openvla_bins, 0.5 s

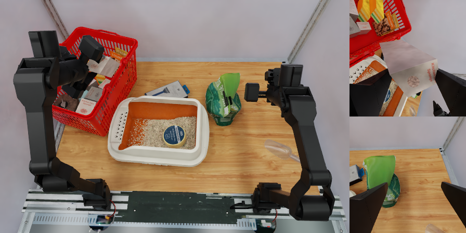R 334 -100 831, 4 -31 95, 100 3 -3, 86. L -236 -157 702, 34 -34 88, 55 -68 -48, 63. Camera 945, -2 -50 -86

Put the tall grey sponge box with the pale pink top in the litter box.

128 128 128 128 128 128 255 178 209 173 85 137 181 173
